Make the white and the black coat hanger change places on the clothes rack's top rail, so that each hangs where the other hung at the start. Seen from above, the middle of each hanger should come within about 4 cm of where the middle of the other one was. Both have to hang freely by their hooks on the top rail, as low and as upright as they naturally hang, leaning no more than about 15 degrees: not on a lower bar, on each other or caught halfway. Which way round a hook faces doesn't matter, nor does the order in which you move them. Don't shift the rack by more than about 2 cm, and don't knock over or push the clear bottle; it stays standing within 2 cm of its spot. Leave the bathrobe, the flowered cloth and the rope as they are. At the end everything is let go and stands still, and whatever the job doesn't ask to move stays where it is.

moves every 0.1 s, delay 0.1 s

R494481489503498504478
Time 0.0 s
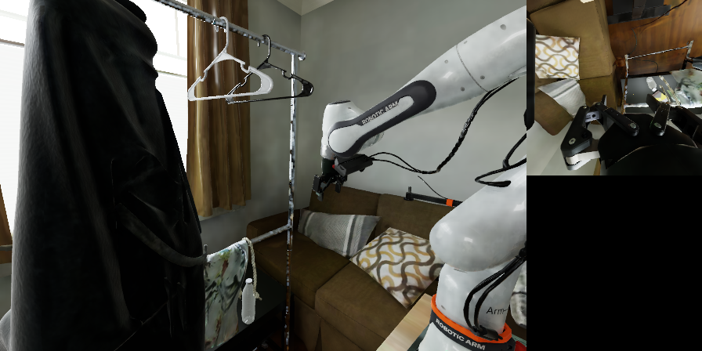C510 R563559451504595530414519452088e624472332

R487463477506495508478
R481445466509493511481
R480434457510491514491
R482432451510491514500
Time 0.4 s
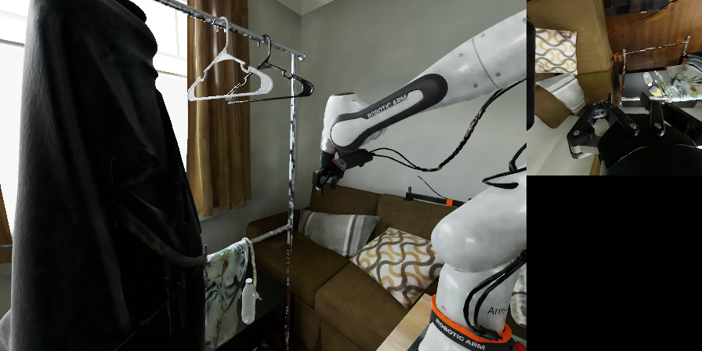C510 R557547446496593537415516450066e629475326

R485434450510491514500
R485437450510490514500
R485439451510490513500
R484440452509490513500
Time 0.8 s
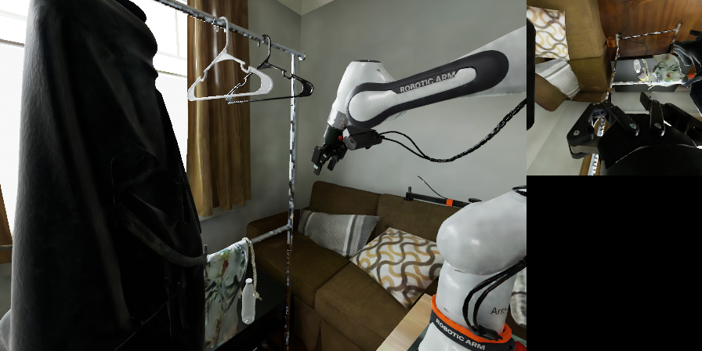C510 R551527434480586546417510444066e641485315

R483440453509490513500
R482439455509490513500
R481437456509490513500
R479436458509491512500
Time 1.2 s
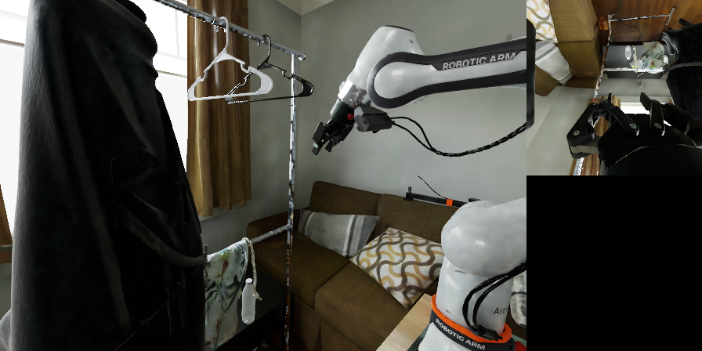C510 R545509422464577553422506438066e650493309

R476436459509491512500
R473435462509491512500
R470435464508491513500
R466434468508492513500
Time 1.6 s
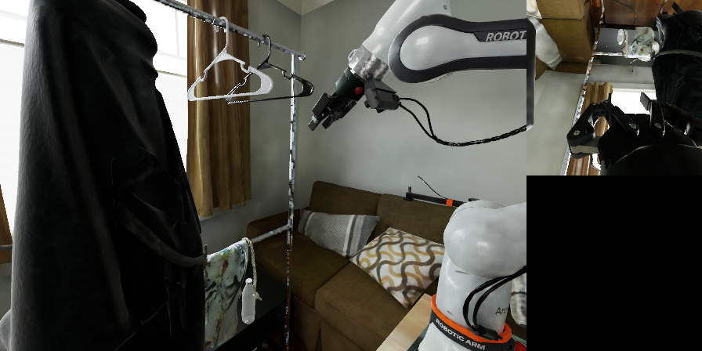C510 R538490411451567556427504432066e654497308

R463434472507492513500
R456436478507493512500
R450437485506493511500
R444439491505494510500
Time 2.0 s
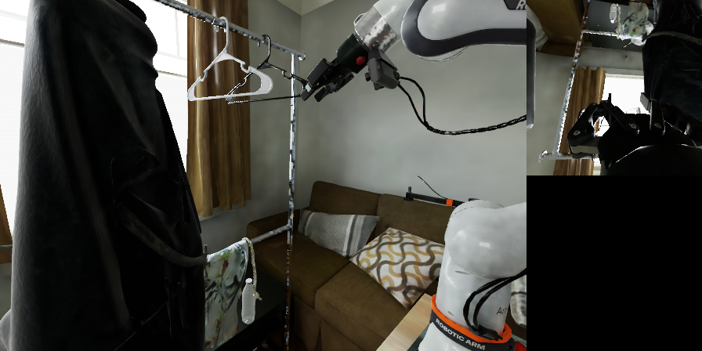C510 R528472404440554559432503427066e654495310

R440440495504494510500
R453456498502495507500
R468472501500497504500
R482485502499498502500
